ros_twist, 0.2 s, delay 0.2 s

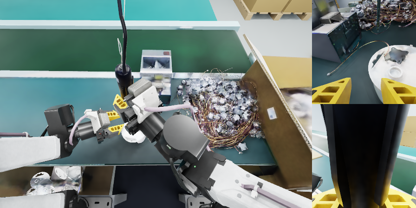R 262 60 261, 74 67 5, 67 -74 -1, 26. L 272 115 76, 41 -88 -25, -91 -38 -18, 32. Camera 62 -17 555, 51 -1 -86, 0 -100 1

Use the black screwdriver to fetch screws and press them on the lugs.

right_twist: {linear: {x: 0.003, y: 0.001, z: 0.008}, angular: {x: 0.03, y: -0.03, z: -0.03}}
right_gripper: {position: 0.000}
left_twist: {linear: {x: -0.003, y: 0.000, z: 0.000}, angular: {x: 0.00, y: 0.02, z: 0.00}}
left_gripper: {position: 0.032}
